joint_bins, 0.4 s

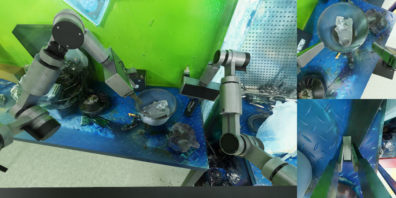R joints 156 -106 -71 -59 -22 111 6, 626 -218 40, 17 8 -98, -19 -98 -11, 13. L joints -150 -100 133 -92 -49 107 3, 548 42 203, 15 -44 -88, -96 -29 -2, 91. Torso joints 650. Base. Head 0 46. Camera 142 -2 583, 70 0 -71, -1 -100 0

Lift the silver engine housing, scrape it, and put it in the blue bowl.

127 128 128 128 128 127 128 0 128 128 128 128 128 128 128 255 128 128 128 128 128 128
